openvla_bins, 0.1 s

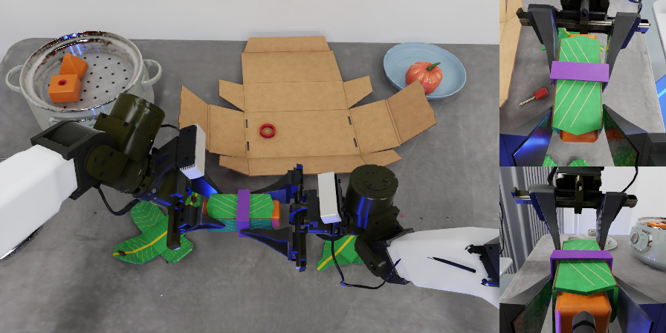R -2 73 611, -100 0 6, 4 -83 56, 53. L -48 65 601, 68 40 61, 3 82 -57, 43. Camera 689, 1 -57 -82

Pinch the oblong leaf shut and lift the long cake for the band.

128 128 128 128 128 128 34 128 128 128 128 128 128 0
